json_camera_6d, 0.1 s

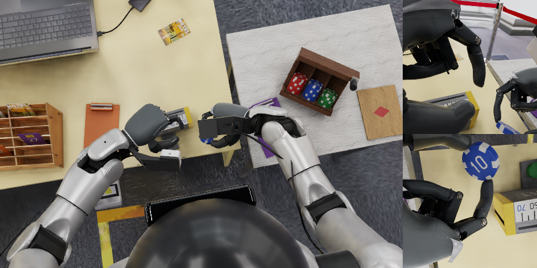R 20 8 1186, -49 65 58, -56 -75 36, 36, tips 47 110 107, 43 149 124, 16 103 60, 2 115 66, -20 114 63. L -57 -3 1106, 61 12 78, -48 84 25, 22, tips 57 -119 103, 45 -146 109, 21 -111 51, 1 -118 56, -19 -119 55. Camera 1260, 0 -16 -99
{"right": {"position": [0.020, 0.008, 1.186], "rotation": [-0.665, 0.152, -0.731, -0.562, -0.746, 0.357], "gripper": 0.036, "thumb": [0.047, 0.110, 0.107], "index": [0.043, 0.149, 0.124], "middle": [0.016, 0.103, 0.060], "ring": [0.002, 0.115, 0.066], "little": [-0.020, 0.114, 0.063]}, "left": {"position": [-0.057, -0.003, 1.106], "rotation": [0.628, 0.528, -0.573, -0.480, 0.841, 0.249], "gripper": 0.022, "thumb": [0.057, -0.119, 0.103], "index": [0.045, -0.146, 0.109], "middle": [0.021, -0.111, 0.051], "ring": [0.001, -0.118, 0.056], "little": [-0.019, -0.119, 0.055]}}

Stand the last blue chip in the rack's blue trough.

{"right": {"position": [-0.011, 0.004, 1.149], "rotation": [-0.495, 0.077, -0.866, -0.679, -0.656, 0.329], "gripper": 0.015, "thumb": [0.047, 0.109, 0.108], "index": [0.043, 0.149, 0.124], "middle": [0.016, 0.103, 0.060], "ring": [0.002, 0.115, 0.066], "little": [-0.020, 0.114, 0.063]}, "left": {"position": [-0.049, 0.000, 1.103], "rotation": [0.622, 0.601, -0.501, -0.515, 0.797, 0.316], "gripper": 0.026, "thumb": [0.057, -0.119, 0.103], "index": [0.045, -0.145, 0.109], "middle": [0.021, -0.111, 0.051], "ring": [0.001, -0.118, 0.056], "little": [-0.019, -0.119, 0.054]}}
